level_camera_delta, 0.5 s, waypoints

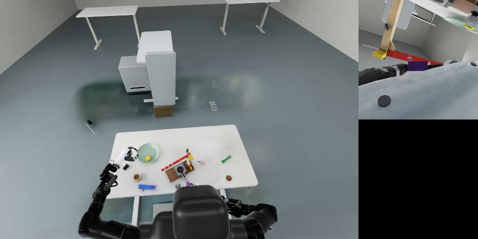R 41 1100 344, -37 7 93, -85 38 -37, 22, tips -26 117 185, -32 165 206, -38 125 157, -59 130 148, -79 136 140. L -320 984 529, 85 42 33, -32 -11 94, 27, tips 10 117 196, 12 178 203, 23 127 151, 45 133 146, 66 138 140. Camera 1238, -2 76 65, 100 2 0

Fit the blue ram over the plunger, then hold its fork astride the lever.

R507543477465498508478t500500500i500500500l500500500 L500500500500500500505t500501500i500499500
